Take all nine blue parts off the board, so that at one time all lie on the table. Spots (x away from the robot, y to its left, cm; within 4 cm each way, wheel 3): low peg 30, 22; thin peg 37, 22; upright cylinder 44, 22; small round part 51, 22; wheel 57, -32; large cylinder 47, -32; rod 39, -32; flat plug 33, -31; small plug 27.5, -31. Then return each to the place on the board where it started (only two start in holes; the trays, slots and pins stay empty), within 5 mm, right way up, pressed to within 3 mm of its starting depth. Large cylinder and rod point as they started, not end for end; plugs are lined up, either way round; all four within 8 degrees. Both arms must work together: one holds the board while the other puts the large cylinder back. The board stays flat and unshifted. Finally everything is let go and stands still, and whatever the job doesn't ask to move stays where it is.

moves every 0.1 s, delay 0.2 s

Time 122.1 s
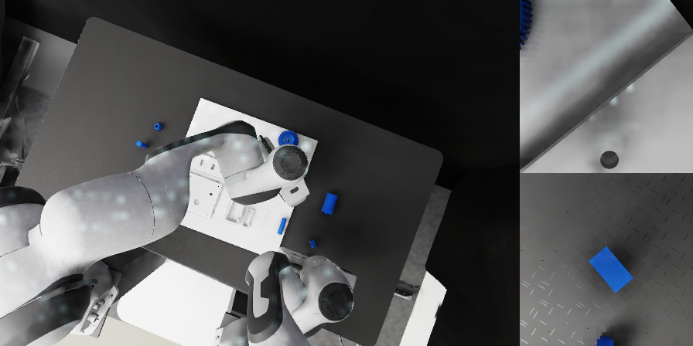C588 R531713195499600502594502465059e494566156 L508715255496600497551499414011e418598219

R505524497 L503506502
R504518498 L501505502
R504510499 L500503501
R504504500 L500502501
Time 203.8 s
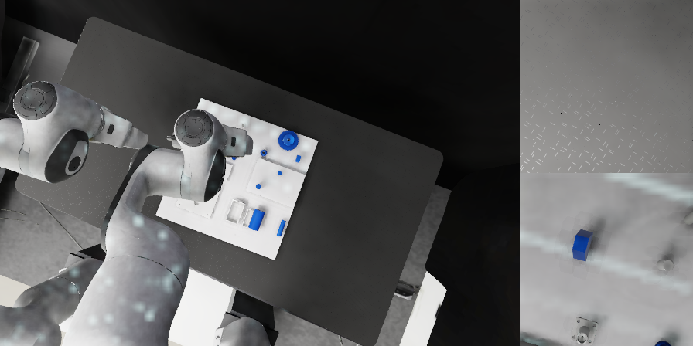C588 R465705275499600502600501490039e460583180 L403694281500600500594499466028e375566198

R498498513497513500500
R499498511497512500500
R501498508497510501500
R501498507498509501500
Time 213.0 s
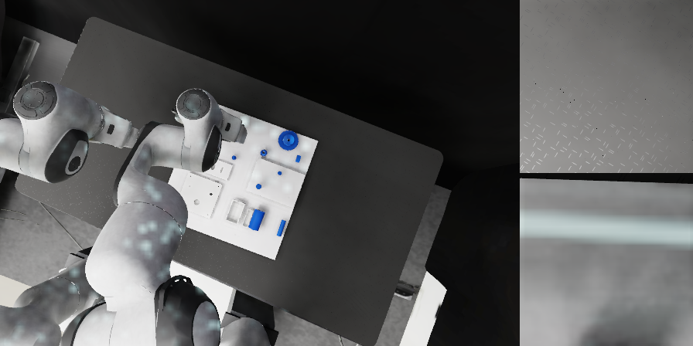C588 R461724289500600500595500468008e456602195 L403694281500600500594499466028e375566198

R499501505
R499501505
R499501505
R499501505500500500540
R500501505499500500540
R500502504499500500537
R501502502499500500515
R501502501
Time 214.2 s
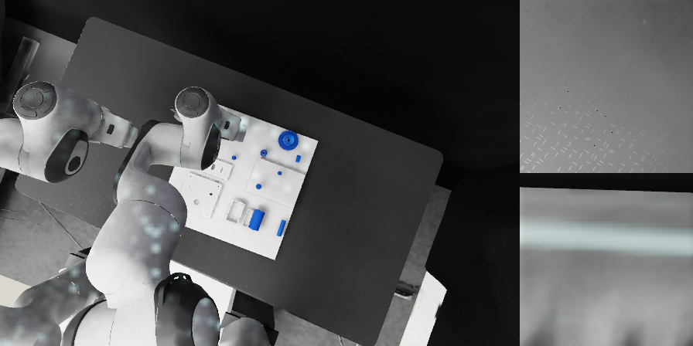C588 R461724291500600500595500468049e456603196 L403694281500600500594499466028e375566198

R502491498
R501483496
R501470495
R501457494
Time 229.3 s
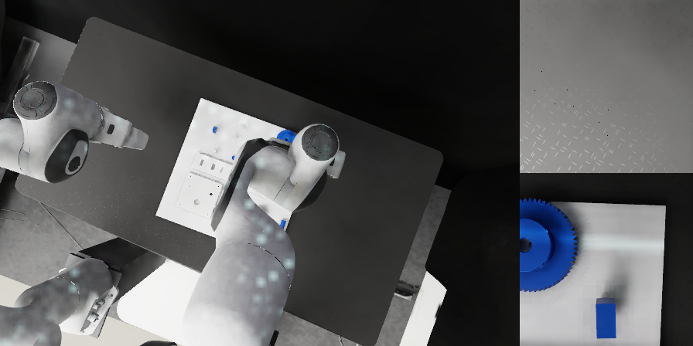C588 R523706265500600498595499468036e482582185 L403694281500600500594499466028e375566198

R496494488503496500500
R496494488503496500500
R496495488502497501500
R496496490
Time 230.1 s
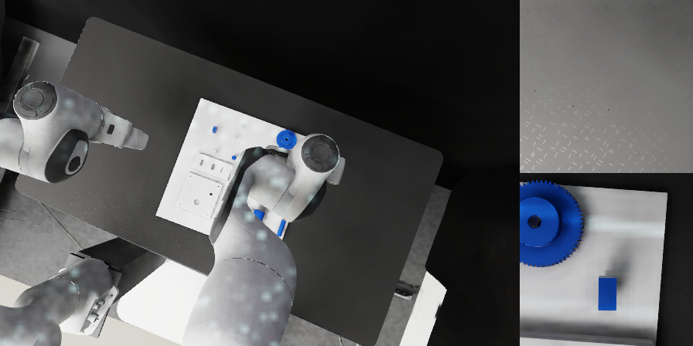C588 R522704261499600500596501472036e482579181 L403694281500600500594499466028e375566198

R501503503
R501503503
R501503503
R501503503
R501503503
R501503503
R501503503
R501503503
R501502503
R500501503
R500500503
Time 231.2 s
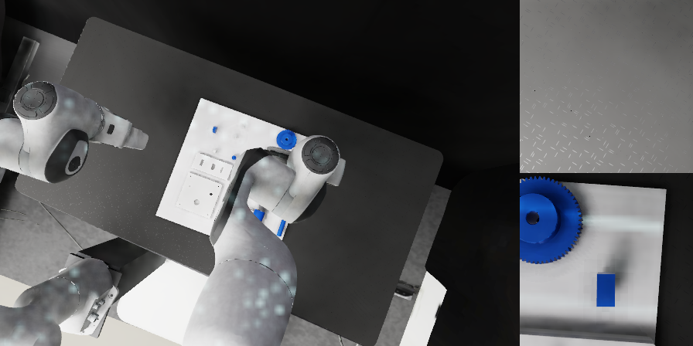C588 R522704261499600500596501472036e482579180 L403694281500600500594499466028e375566198

R500500502
hold
hold
hold
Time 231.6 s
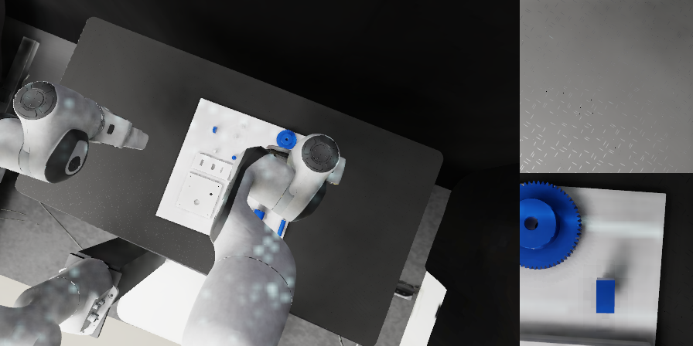C588 R522705262500600500596501471036e482579181 L403694281500600500594499466028e375566198

hold
R501505505
R502510510
R504519517500501500500
R506528522
R507535521
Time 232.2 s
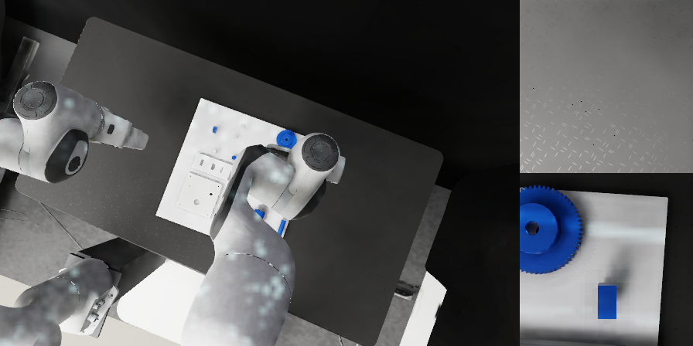C588 R522705262499600500596501471036e482580182 L403694281500600500594499466028e375566198

R508538517
R508529511
R507525507
R505520504
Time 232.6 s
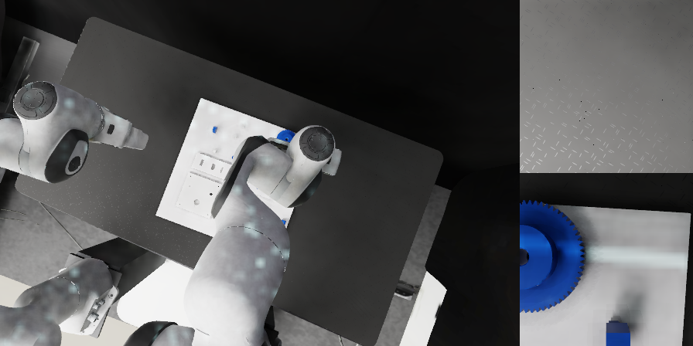C588 R523714268500600500596500471036e481587190 L403694281500600500594499466028e375566198

R503512503
R503509501
R502507500
R502504500
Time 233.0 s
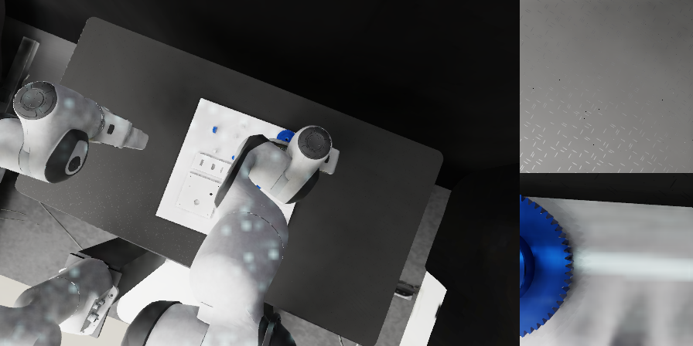C588 R523721268500600499596500471036e481592194 L403694281500600500594499466028e375566198

R502502501
R503500501
R503499501
R503499501
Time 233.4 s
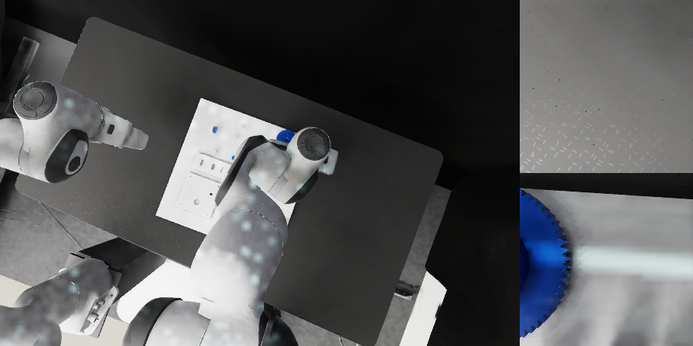C588 R523723268500600499596500471036e481592194 L403694281500600500594499466028e375566198

R503499501
R502499501
R501498501
R500498501500501500464
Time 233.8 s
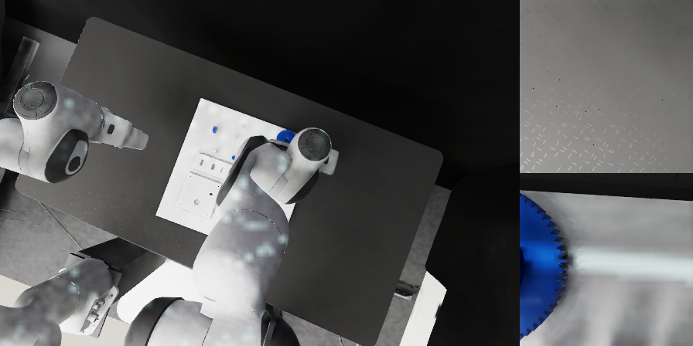C588 R523723268500600500596500471036e482593195 L403694281500600500594499466028e375566198

R499497500500501500464
R499498500500501500479
R498498499500501500490
R498498499500501500490
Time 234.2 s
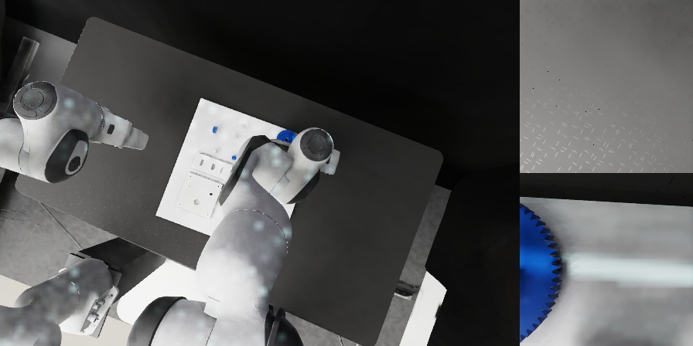C588 R524723268500600500596500470011e483593195 L403694281500600500594499466028e375566198

R499498499500501500490
R499496499
R499494499
R498492500500500500490
R497491500499499500490
R496493500
R496495500
R496497499
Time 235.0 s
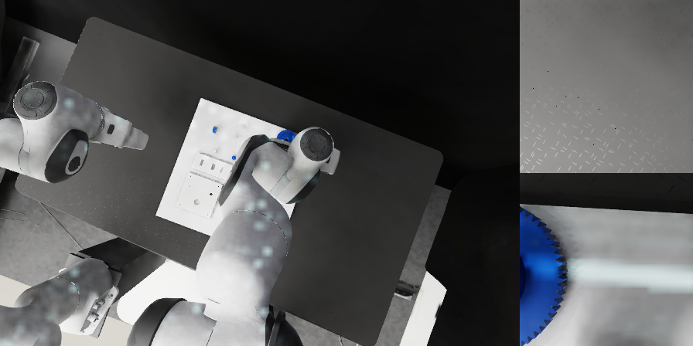C588 R524722269499600501596501470011e483592194 L403694281500600500594499466028e375566198

R497498498
R497498498
R498498498
R498498498
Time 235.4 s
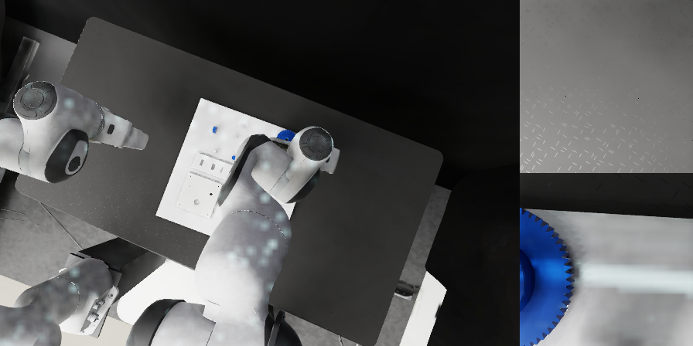C588 R524721269499600501596501471011e483592194 L403694281500600500594499466028e375566198

R499498498
R501497498
R501498499
R501501498
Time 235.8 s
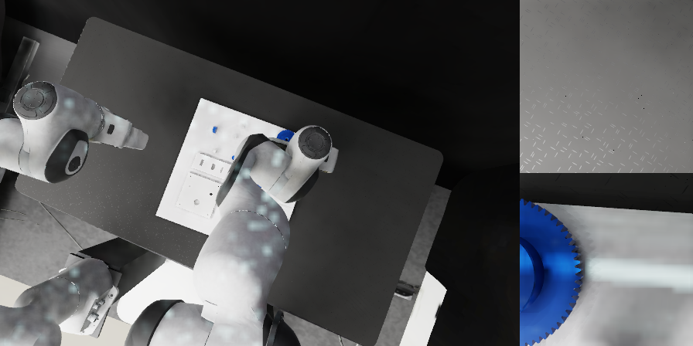C588 R523721269499600500596501472011e482592194 L403694281500600500594499466028e375566198

R500504498
R500506497
R500508497
R500508497
R500508497
R500508497
R500508497
R500508498
R500507499
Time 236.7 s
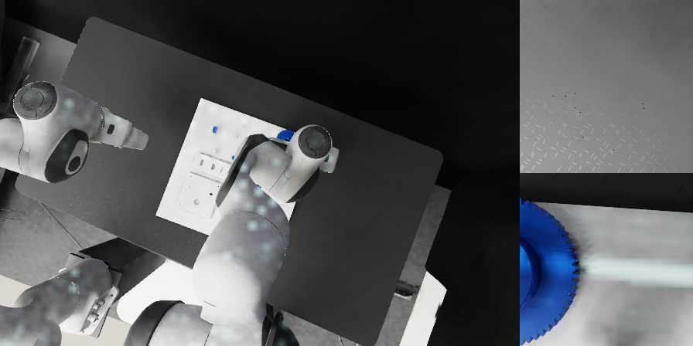C588 R523721269499600499596500471011e482592194 L403694281500600500594499466028e375566198

R501505500
R501503502
R502501502
R501500502
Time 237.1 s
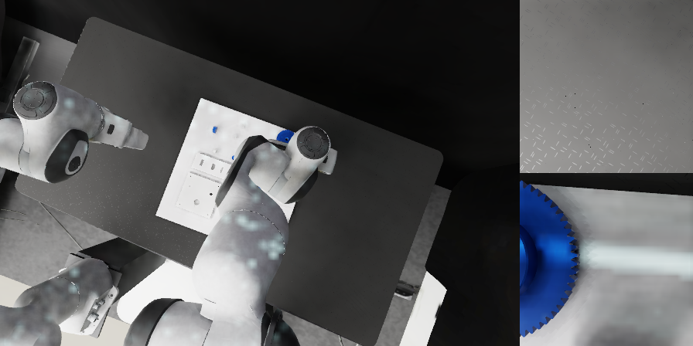C588 R522723268499600498596500472011e482592194 L403694281500600500594499466028e375566198

R501499502
hold
hold
hold
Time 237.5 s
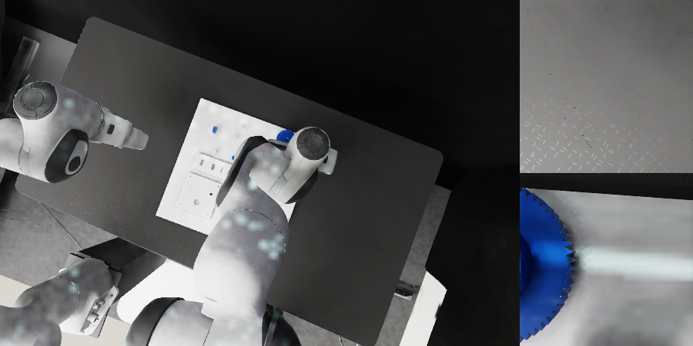C588 R523723268500600499596500472011e482593195 L403694281500600500594499466028e375566198

hold
R500499502
R500499504
R500499504
R500499504
R500500503
R500500503
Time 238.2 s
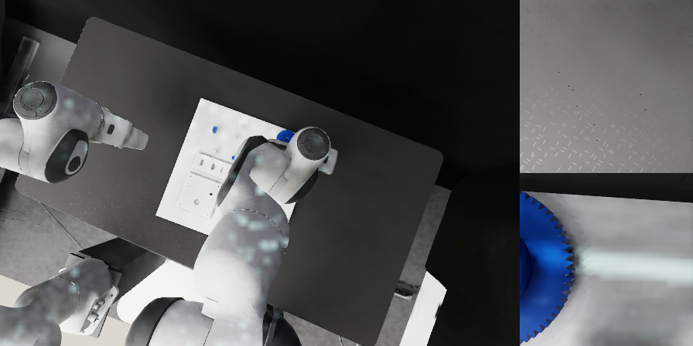C588 R523723268500600499596500471011e482593195 L403694281500600500594499466028e375566198

R500500502500499500534
R501500501500499500534
R501501501500500500530
R501501500500500500508
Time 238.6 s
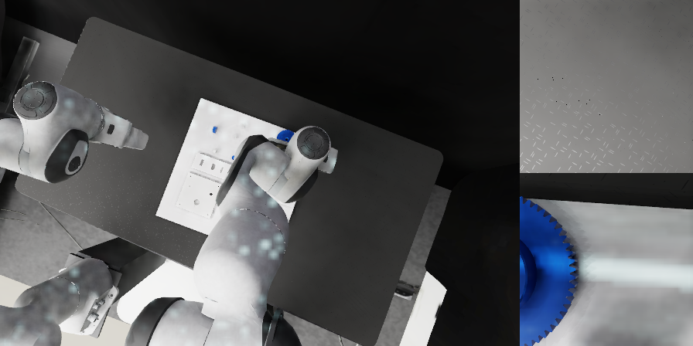C588 R523723269500600500596500471025e482593195 L403694281500600500594499466028e375566198

hold
hold
hold
hold
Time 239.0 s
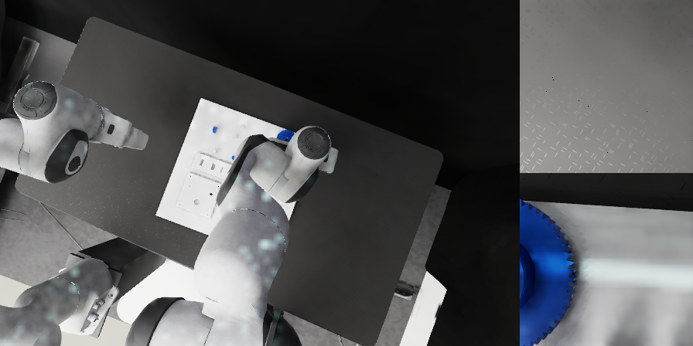C588 R523723269500600500596500471042e482593195 L403694281500600500594499466028e375566198

hold
R500492499
R499483497
R500470495
R500456492
R502450482
R503448470
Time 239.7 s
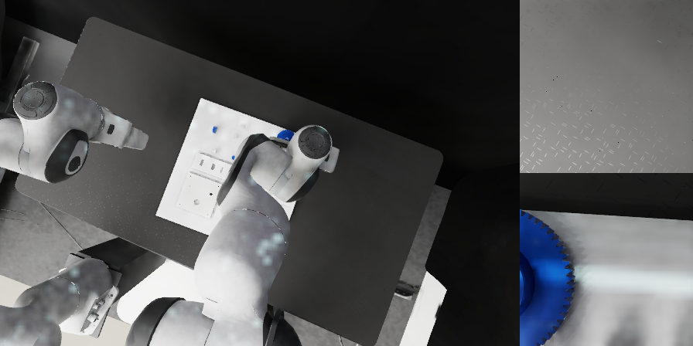C588 R523722270500600501596500471042e482592194 L403694281500600500594499466028e375566198

R505456456
R506464446
R507473440497499501500
R507478439497498501500
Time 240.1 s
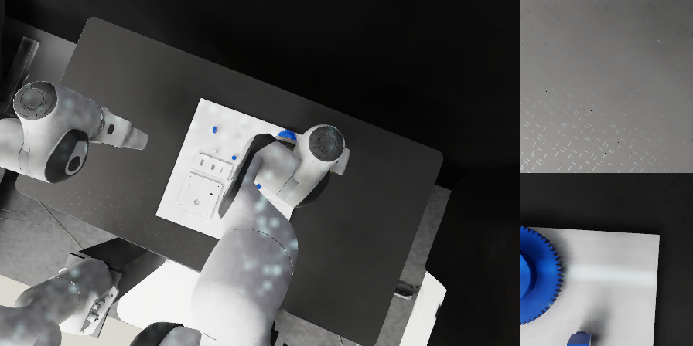C588 R527709267500600502596501470042e483585187 L403694281500600500594499466028e375566198

R507481439498498501500
R507482440499497500500
R507483441500496500500
R506483441500496500500
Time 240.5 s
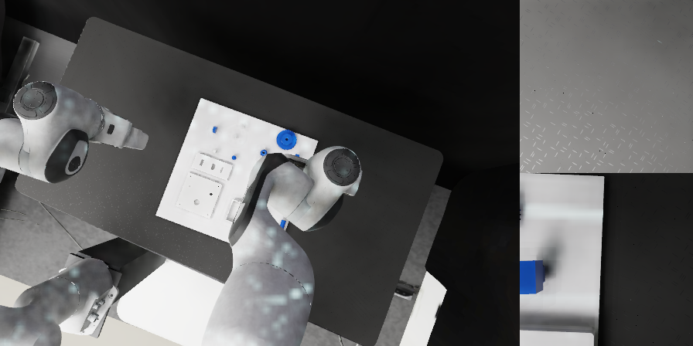C588 R532705256499600500595501469042e485578180 L403694281500600500594499466028e375566198

R505484442501496500500
R504484443501496500500
R503485443501496501500
R501486444501496502500
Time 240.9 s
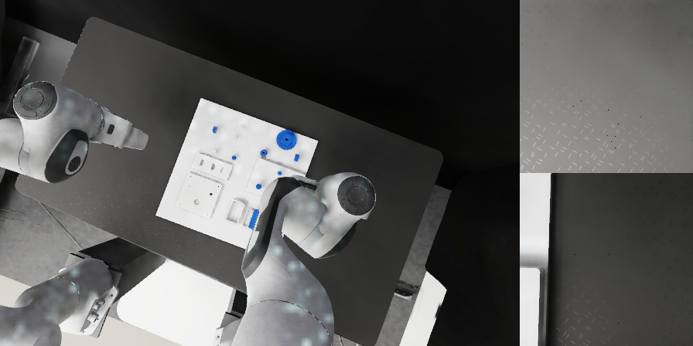C588 R538702242500600499595499468042e488573172 L403694281500600500594499466028e375566198

R500487446502497502500
R498488450502497502500
R494490459502497502500
R492492465502498502500
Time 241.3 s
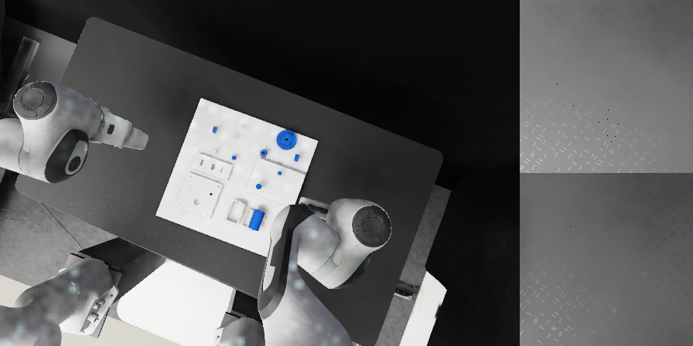C588 R545698227501600498595498470042e493568161 L403694281500600500594499466028e375566198

R491493470502499502500
R491495473
R491496475
R490497478
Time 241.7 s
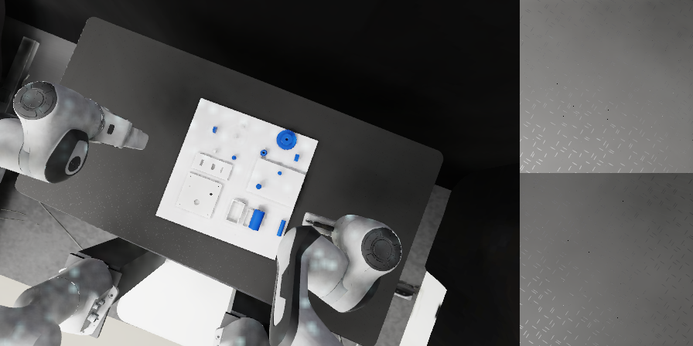C588 R547696219501600498596499471042e496565152 L403694281500600500594499466028e375566198

R489498481
R489498482
R489498482
R489498481
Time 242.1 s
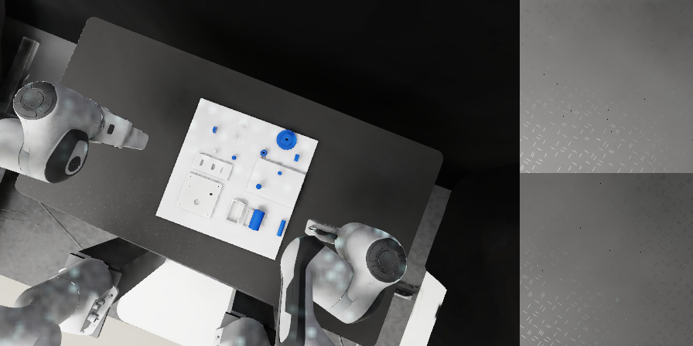C588 R548695216501600498596499471042e497565148 L403694281500600500594499466028e375566198

R488498483
R487498485
R486499488
R486499489
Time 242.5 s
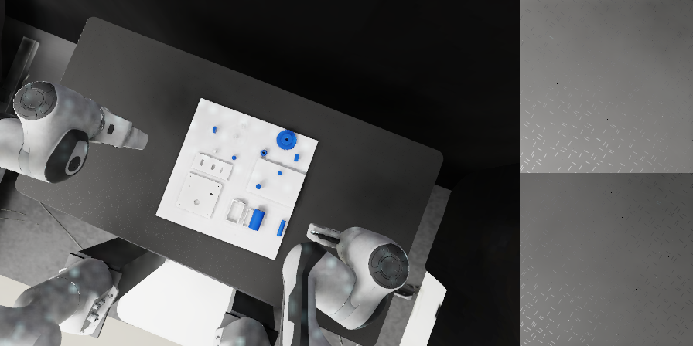C588 R549694213501600498596498471042e498564146 L403694281500600500594499466028e375566198

R486500490
R486500490
R487499492
R490498495
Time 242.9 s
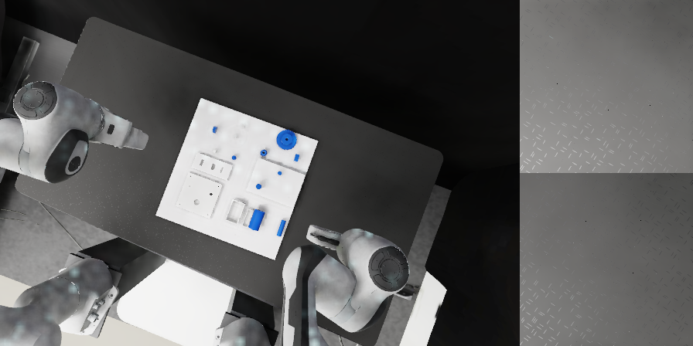C588 R549694213501600499596499471042e498564144 L403694281500600500594499466028e375566198

R495497499
R498498501
R501499502
R502501502
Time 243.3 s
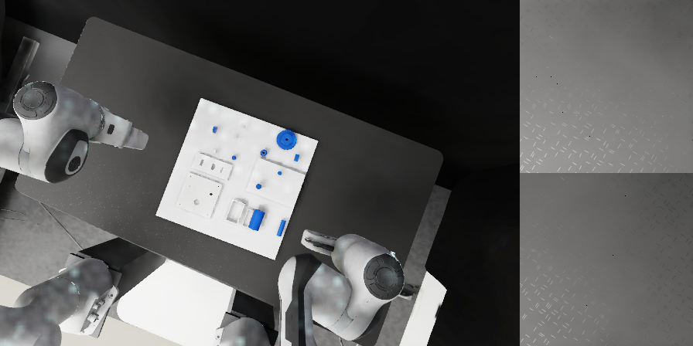C588 R545694210499600500596501471042e499564139 L403694281500600500594499466028e375566198

R503502501
R502502501
R502502501
R502502501
R502502501
R502502501
R502502501
R502502501
R502502501
R502502501
R502501502
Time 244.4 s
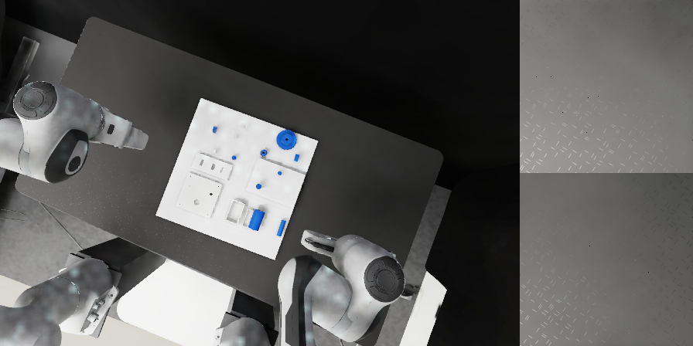C588 R545694210499600501596501471042e500564139 L403694281500600500594499466028e375566198

R501500502
R501499502
hold
hold
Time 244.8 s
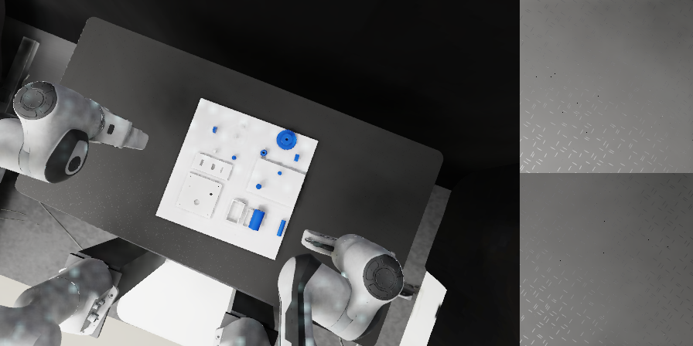C588 R546694210500600500596500472042e499564140 L403694281500600500594499466028e375566198

hold
hold
hold
hold
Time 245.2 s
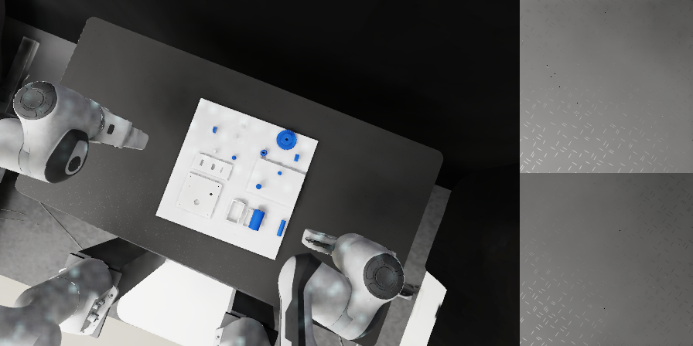C588 R546694210500600500596500472042e499564140 L403694281500600500594499466028e375566198

hold
hold
hold
hold
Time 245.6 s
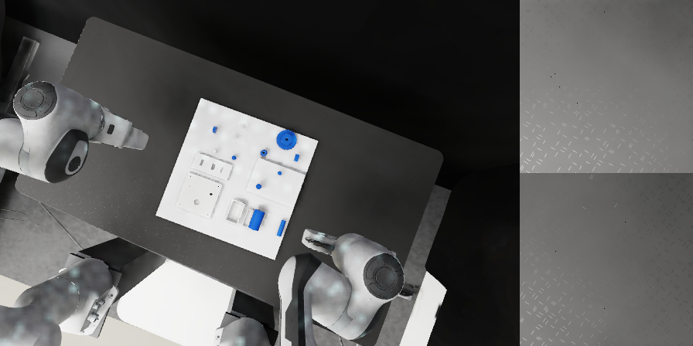C588 R546694210500600500596500472042e499564140 L403694281500600500594499466028e375566198

hold
hold
hold
hold
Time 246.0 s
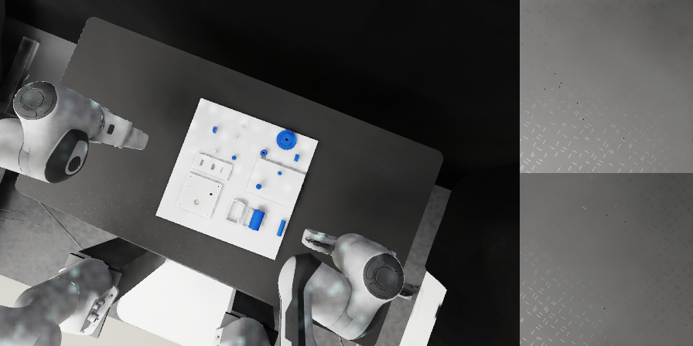C588 R546694210500600500596500472042e499564140 L403694281500600500594499466028e375566198

hold
hold
hold
hold
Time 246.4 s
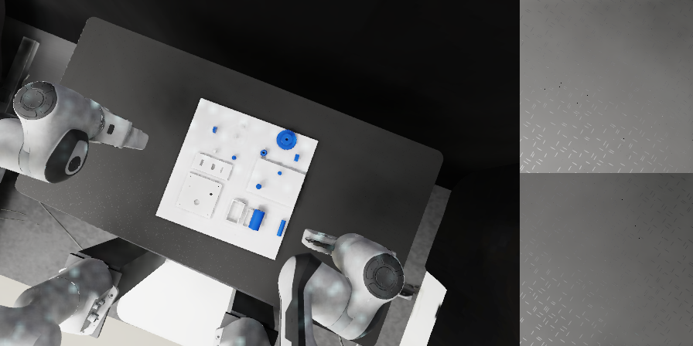C588 R546694210500600500596500472042e499564140 L403694281500600500594499466028e375566198

done
